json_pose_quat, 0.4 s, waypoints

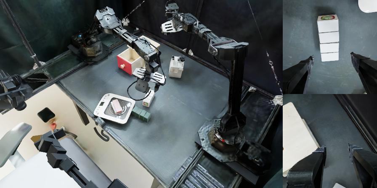R 300 91 192, 32 60 -73, 88 -47 1, 31. L -44 -63 93, 1 3 -100, -35 94 3, 53. Camera -522 -440 794, 47 42 -77, 68 -74 1
{"right": {"position": [0.300, 0.091, 0.192], "rotation": [0.187, -0.796, -0.481, -0.318], "gripper": 0.031}, "left": {"position": [-0.044, -0.063, 0.093], "rotation": [0.007, -0.177, 0.984, 0.016], "gripper": 0.053}}

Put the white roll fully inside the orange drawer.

{"right": {"rotation": [0.187, -0.796, -0.481, -0.317]}, "left": {"position": [-0.045, -0.066, 0.036], "rotation": [0.010, -0.177, 0.984, 0.018], "gripper": 0.054}}
